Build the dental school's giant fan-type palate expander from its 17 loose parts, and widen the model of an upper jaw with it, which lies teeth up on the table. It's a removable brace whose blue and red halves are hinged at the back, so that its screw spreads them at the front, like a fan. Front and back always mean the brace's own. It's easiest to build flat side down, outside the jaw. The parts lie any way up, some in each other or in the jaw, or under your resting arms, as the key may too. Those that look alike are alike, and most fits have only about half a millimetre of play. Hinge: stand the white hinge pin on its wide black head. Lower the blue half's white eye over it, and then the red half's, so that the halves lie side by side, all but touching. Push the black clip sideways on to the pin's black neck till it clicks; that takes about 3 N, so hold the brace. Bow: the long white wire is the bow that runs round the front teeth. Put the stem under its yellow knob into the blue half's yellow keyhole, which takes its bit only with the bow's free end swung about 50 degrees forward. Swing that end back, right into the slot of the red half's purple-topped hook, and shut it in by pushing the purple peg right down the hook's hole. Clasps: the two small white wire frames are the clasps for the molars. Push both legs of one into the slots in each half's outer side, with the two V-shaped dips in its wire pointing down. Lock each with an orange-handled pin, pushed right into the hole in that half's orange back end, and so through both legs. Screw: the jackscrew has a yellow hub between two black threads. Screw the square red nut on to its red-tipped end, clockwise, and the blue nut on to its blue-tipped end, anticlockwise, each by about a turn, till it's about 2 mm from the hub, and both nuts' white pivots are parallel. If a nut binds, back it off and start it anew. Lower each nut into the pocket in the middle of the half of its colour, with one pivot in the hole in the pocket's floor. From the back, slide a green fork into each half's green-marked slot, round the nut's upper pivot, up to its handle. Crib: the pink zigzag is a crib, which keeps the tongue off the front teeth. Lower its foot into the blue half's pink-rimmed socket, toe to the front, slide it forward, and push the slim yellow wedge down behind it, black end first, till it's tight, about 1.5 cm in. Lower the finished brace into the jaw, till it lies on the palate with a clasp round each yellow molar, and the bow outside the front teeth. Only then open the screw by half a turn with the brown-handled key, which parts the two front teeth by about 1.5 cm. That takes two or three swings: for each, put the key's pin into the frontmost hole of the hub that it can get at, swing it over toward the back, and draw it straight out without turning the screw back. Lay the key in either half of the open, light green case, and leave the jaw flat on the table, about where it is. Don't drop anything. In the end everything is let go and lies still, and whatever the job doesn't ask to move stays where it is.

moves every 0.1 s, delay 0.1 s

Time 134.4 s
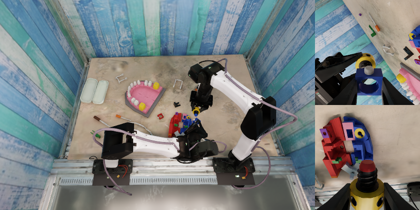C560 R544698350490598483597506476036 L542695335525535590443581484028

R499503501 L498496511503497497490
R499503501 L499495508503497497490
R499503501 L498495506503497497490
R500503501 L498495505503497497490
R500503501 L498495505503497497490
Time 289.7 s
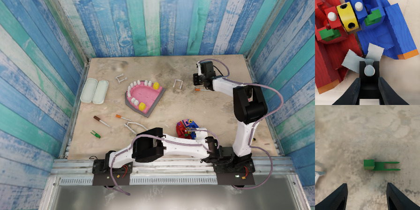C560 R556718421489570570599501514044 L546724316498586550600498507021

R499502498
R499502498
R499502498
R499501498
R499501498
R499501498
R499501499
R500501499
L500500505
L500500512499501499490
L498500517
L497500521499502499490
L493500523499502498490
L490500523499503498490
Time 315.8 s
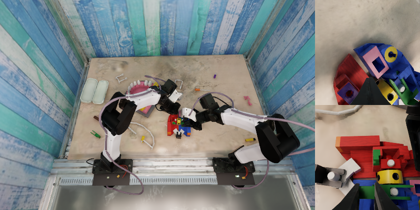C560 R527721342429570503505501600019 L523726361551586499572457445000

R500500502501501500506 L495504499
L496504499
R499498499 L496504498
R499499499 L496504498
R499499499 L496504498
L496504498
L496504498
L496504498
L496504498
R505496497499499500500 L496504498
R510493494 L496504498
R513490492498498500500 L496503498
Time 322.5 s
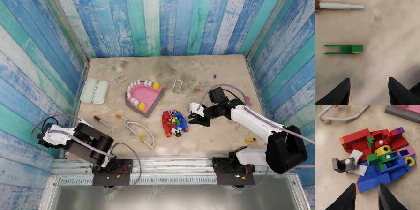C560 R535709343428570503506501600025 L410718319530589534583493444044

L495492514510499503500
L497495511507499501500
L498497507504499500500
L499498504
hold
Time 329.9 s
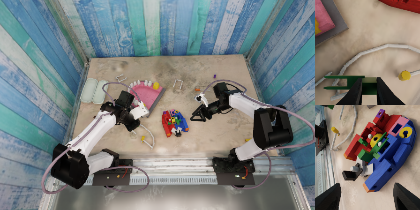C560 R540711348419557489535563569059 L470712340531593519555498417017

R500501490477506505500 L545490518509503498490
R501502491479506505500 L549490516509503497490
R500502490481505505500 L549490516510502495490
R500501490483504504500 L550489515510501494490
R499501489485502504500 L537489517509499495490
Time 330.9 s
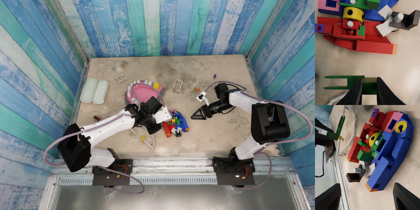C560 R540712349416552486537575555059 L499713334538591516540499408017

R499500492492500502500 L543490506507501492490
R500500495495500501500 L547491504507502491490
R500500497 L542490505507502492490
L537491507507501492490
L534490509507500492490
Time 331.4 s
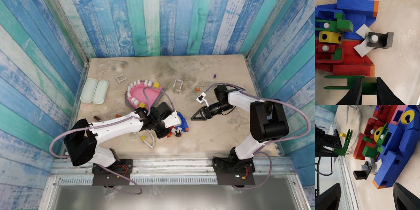C560 R540712346415549482536579549059 L510714330542590514535498406017

L533492508506501492490
L531492508506500492490
L528491510506500493490
L524492511506499493490
L521495512506499494490
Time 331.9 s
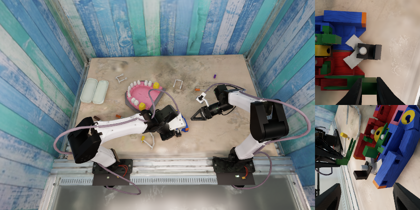C560 R540712346415549482536579549059 L515715328544589513532498405017

L519497511505499495490
L516501510505500496490
L515503509505500497490
L514501510505499497490
L512501509505499497490
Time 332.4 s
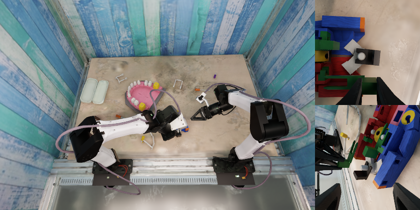C560 R540712346415549482536579549059 L517716328545588513532498405017

L511500510505499497490
L511499510505499497490
L510500510504499497490
L510500510504499497490
L509500508504499498490
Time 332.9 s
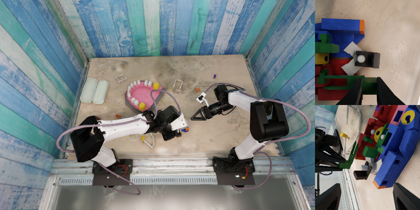C560 R540712346415549482536579549059 L518716329546588514532499405017

L506499506503499498490
L504498504
L502498502
hold
hold
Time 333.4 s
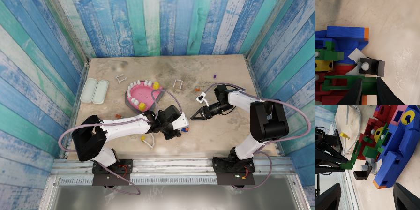C560 R540712346415549482536579549059 L519716331547586517533501405017

hold
L496501498500501499490
L492502498500501498490
L492507497
L493509497
L497502499501501496490
L500500501501501496490
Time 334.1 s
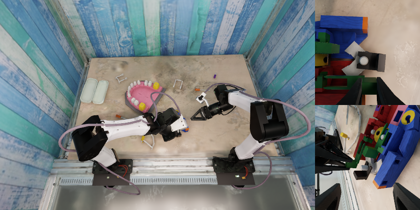C560 R540712346415549482536579549059 L517721330546587517533501405017

L501500502501500497490
L501501502
L502502501
L503503501500501500490
L506503501
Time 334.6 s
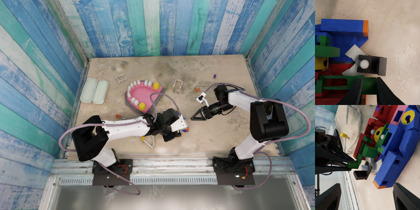C560 R540712346415549482536579549059 L518721330549585518533501405017

L505503500
L505499501
L505494502
L505494502
L505494502
L505494502
L505494502
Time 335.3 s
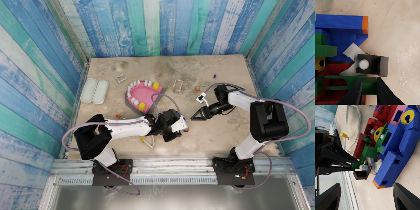C560 R540712346415550482536579549059 L518723330547587517533501405017

L504495501
L503496501
hold
hold
hold
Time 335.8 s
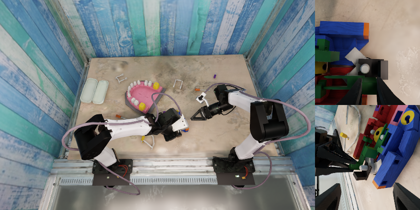C560 R540712347415550482536579549059 L520721331548586518533501405017

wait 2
L500501499
hold
L499502500
L499502500
L499502501
L499502501
L498502502
L498502503
L498502505
L497502507
L497502507
L498501507
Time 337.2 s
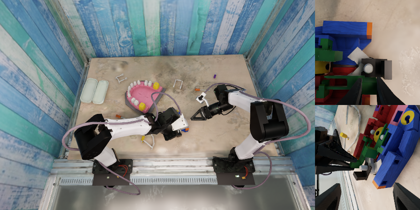C560 R540712347415550482536579549059 L519722333548586518533502406017

L499501504
L500500503
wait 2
L500500502
L499500504
L499500505
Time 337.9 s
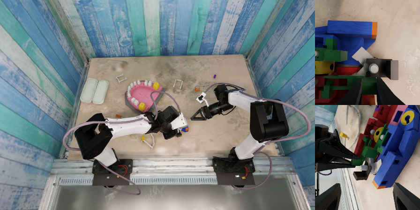C560 R540712347415550482536579549059 L518722334548586518533502405017

L499500505
L499500505
L498500505
L497500506
L497500507
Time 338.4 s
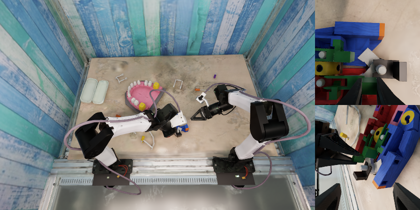C560 R540712347415550482536579549059 L518722337548586518533502406017

L497500507
L497501507
L497501507
L497501507
L497501504
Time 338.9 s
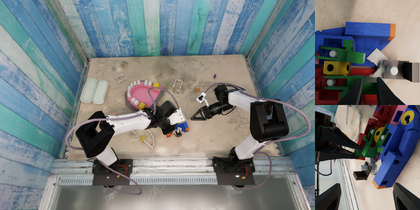C560 R540712347415550482536579549059 L517722340548586519533502406017

L498501500
L499501498
L499501497
L499501497
L499501498
L499501498
L499501498
L499501498
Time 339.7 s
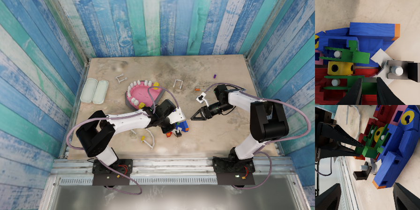C560 R540712347415550482536579549059 L517722341548586518532502405017

L499501498
L499501498
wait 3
L498500501
L498501503
L497500505
L497500506
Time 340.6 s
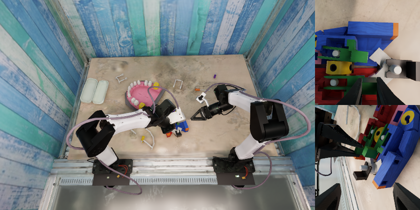C560 R540712347415550482536579549059 L516722341548586517532501405017

L498500506
L498501506
L498501506
L497501506
L498501504
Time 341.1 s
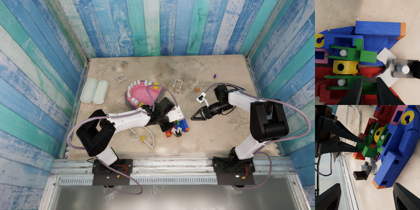C560 R540712347415550482536579549059 L515722343548586517532501405017

L499501502
hold
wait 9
R508491497500499498492 L500500500500504501490
R516481494500497497492 L501500500500508501490
R517480502502496495489 L501500500500508501490
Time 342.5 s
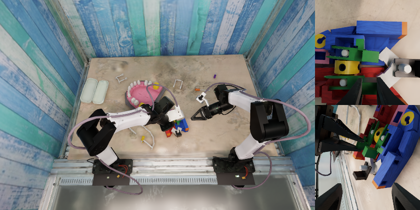C560 R541711348415551483536578551052 L515722343548586515529501404017

R513484507504495493493 L501500499501508500490
R508491510505494492500 L501500499501507500490
R507496512504494492500 L501500499501506500490
R505501521506494490500 L501500500500507500490
R502506528507493488500 L502500500500508500490
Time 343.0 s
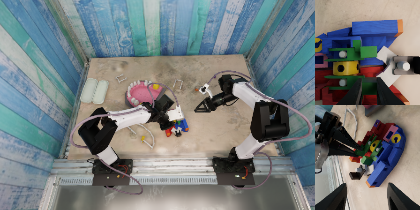C560 R544703357420559488538565566045 L515722344549586512522501402017

R501509524505494489500 L502500500500507499490
R499511526506493489500 L502500499501508499490
R498513528507493488500 L502500498500509499490
R499513524506494489500 L503500498500508499490
R499515527507494489500 L503500498500508499490
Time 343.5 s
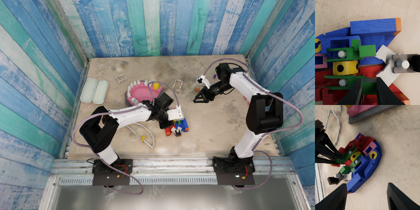C560 R544702372428569494540548578045 L515722344550586508514501401017

R498516532510494489500 L503500497500508499490
R497516532509494490500 L503500497500508499490
R497518535511494489500 L504500497500509499490
R497518539512494488500 L504500497500509499490
R497518538512495489500 L503500496500509499490
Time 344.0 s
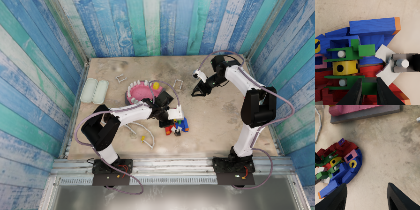C560 R543703384436577500539532586045 L516722345550586505507501400017

R496520541513495489500 L503500496500509499490
R496522542514495489500 L503500496499510500490
R496522540513496490500 L503500496499509500490
R495523543514496489500 L502500495499509500490
R494524545515496489500 L502500495500509499490
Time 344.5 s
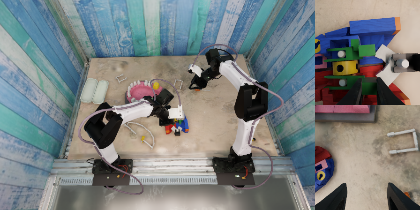C560 R541706398444582511536512592045 L517722346550586501499501400017

R494523544514497489500 L502500495499509499490
R494524540513497490500 L502500494499509499490
R495523535511498491500 L502500494499509499490
R494521531509498493500 L501500494499508499490
R494520528508498494500 L501500494499507500490
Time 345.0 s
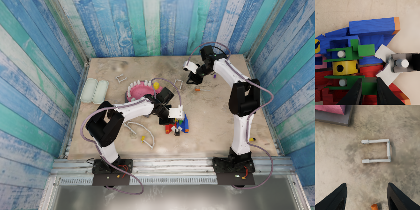C560 R539710410451585522533495594045 L517722346551586497491502400017

R495519524507499494500 L501500494499506500490
R496518518505499495500 L501501494499505500490
R496517515504499496500 L501501494499505500490
R495517515503499497500 L501500495499505499490
R494518516503500497500 L501500496498504500490
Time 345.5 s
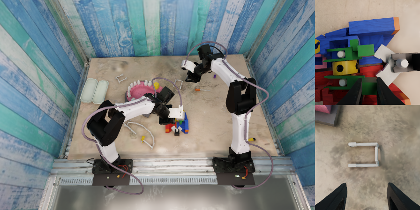C560 R538711415454585526531488594045 L517721346550586496487503401017

R494519516503500497500 L501500497498504500490
R494520515503500497500 L501500497498503500490
R494519514503499497500 L501500497
R495517512502500497500 L501500496
R496515510502500498500 L501500497
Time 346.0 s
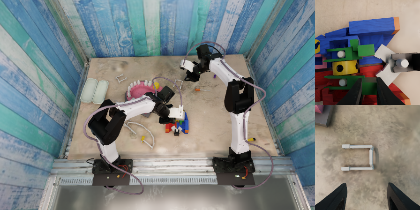C560 R537713418455585528530485594045 L517721346550586494484502401017

R496515508 L501500497
R497515508 L501500497
R497515507 L501500497
R497514505 L501500497
R498510503 L501500497
